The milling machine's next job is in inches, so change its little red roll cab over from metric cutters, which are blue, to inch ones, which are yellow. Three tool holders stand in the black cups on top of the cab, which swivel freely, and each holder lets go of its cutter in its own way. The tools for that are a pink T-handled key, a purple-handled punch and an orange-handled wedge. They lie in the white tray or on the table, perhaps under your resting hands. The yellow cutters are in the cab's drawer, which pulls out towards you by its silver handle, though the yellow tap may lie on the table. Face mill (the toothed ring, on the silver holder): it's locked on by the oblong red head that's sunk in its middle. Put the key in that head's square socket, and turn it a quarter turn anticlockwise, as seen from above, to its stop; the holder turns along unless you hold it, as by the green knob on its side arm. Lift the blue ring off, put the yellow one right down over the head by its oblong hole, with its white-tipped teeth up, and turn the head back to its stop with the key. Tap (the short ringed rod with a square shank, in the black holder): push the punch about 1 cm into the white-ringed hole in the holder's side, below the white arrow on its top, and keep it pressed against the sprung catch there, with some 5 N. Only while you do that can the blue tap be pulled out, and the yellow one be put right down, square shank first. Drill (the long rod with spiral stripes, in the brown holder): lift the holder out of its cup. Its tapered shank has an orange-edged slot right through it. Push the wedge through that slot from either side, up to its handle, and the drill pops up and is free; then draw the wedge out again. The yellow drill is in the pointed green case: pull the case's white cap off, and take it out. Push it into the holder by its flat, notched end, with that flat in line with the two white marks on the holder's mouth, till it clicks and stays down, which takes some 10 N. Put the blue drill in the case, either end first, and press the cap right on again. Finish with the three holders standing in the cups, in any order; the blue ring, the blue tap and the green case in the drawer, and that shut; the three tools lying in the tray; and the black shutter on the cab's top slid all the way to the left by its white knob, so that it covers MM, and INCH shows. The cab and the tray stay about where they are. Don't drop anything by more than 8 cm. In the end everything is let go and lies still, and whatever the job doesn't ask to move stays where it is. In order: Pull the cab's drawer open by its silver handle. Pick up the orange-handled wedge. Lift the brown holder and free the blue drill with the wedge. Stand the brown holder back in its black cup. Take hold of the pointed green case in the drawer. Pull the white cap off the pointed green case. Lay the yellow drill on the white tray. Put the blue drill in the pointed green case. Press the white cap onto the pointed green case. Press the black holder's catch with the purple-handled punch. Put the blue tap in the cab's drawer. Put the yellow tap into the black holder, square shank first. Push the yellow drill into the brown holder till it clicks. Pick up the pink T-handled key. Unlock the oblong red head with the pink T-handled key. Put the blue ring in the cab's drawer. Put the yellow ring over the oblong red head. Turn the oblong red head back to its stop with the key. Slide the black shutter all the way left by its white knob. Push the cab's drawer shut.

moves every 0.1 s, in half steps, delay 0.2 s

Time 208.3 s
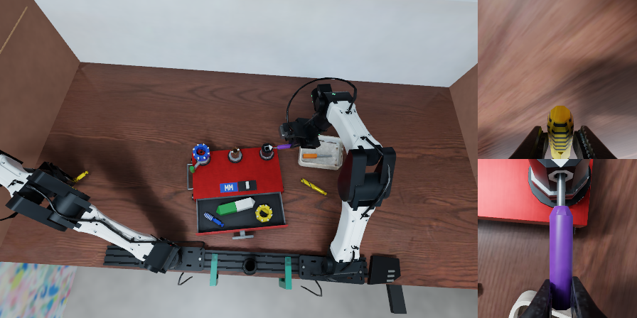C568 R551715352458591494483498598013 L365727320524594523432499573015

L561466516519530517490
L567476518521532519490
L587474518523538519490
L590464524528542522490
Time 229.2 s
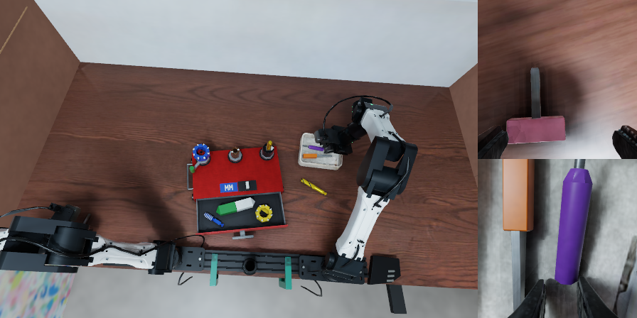C568 R589734356465594499497501600021 L375729282521588542594493468064

R453396489512512497500 L467488488499496516500
R443420462505522490511 L465488488499496514500
R434446446499528484511 L465486488499496516500
R449460461499526488506 L469486490499498514500
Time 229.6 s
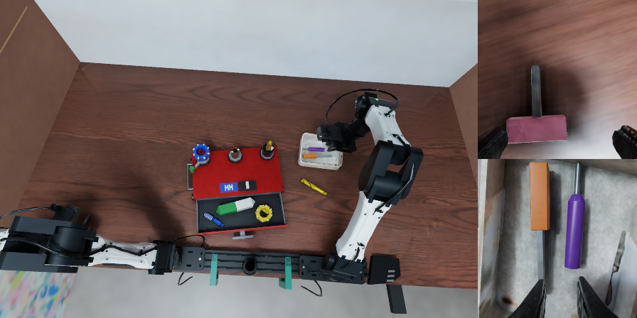C568 R586724352469595500502500600026 L375730281520589542595494468064

R457464463499532484500 L476484494499498510500
R457466461501536480500 L480484497499500508500
R450464445498542474500 L482484499501500508500
R446462443498544472500 L488488501500500506500
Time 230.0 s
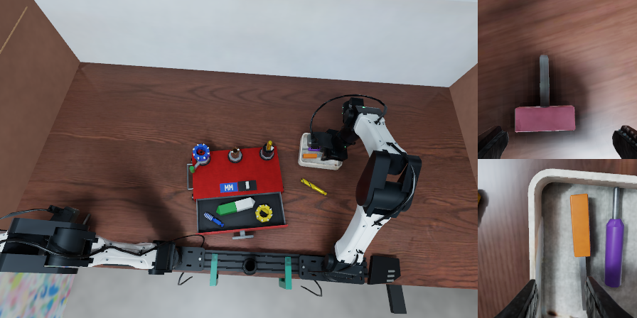C568 R580724343481598498513505599031 L373730280517590541595496469064

R452466441498548472500 L494490500
R456470441498550472500 L494490500
R470470464503540482500 L496492500
R472476468503538482500 L498496500
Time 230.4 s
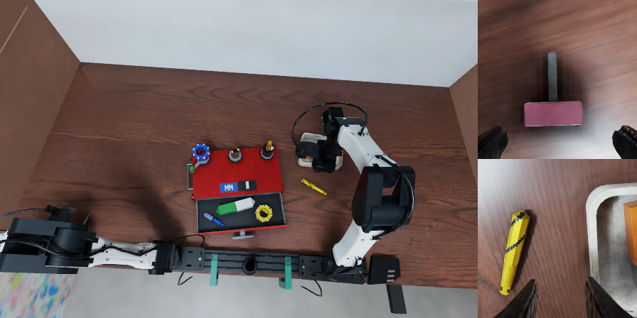C568 R572723331499600493531506595031 L372729280515590541595498469064

R474482466501536482500
R471484462499534484500
R476490473503528490500
R485496485506522494500
